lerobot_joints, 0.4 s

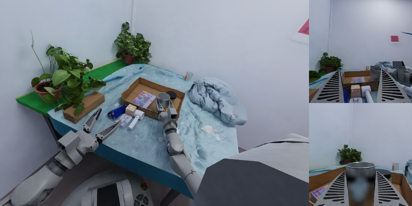R joints -86 -12 3 -83 11 28 -8, 460 -393 138, 97 -21 10, -21 -98 1, 81. L joints 61 45 65 -86 -32 -52 1, 323 -35 183, 64 -73 23, -75 -66 -1, 110. Base. Head -24 41. Camera -109 0 632, 68 -40 -61, -35 -91 20
{"right_j1.pos": -85.7, "right_j2.pos": -11.8, "right_j3.pos": 3.1, "right_j4.pos": -82.9, "right_j5.pos": 11.4, "right_j6.pos": 27.8, "right_j7.pos": -8.3, "right_grip.pos": 67, "left_j1.pos": 61.4, "left_j2.pos": 45.3, "left_j3.pos": 65.4, "left_j4.pos": -86.1, "left_j5.pos": -31.9, "left_j6.pos": -52.0, "left_j7.pos": 1.0, "left_grip.pos": 91, "forward.pos": 0.0, "left.pos": 0.0, "turn_left.pos": 0.0, "pan.pos": -24.1, "tilt.pos": 41.1}

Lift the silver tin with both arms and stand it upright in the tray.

{"right_j1.pos": -85.2, "right_j2.pos": -11.7, "right_j3.pos": 3.0, "right_j4.pos": -81.5, "right_j5.pos": 12.0, "right_j6.pos": 28.3, "right_j7.pos": -7.7, "right_grip.pos": 59, "left_j1.pos": 61.5, "left_j2.pos": 46.1, "left_j3.pos": 65.4, "left_j4.pos": -86.6, "left_j5.pos": -32.2, "left_j6.pos": -52.1, "left_j7.pos": 0.7, "left_grip.pos": 91, "forward.pos": -0.1, "left.pos": 0.1, "turn_left.pos": 0.0, "pan.pos": -24.1, "tilt.pos": 41.0}
